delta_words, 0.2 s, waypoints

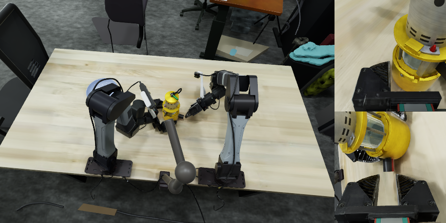R 117 806 452, -77 55 -32, 23 71 67, 31. L 36 818 462, 85 34 40, 43 0 -90, 92. Camera 846, 2 87 50, 100 -2 0

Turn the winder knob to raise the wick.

R right 0 tipaway 1 open 1 L down 2 away 1 ccw 1 open 1
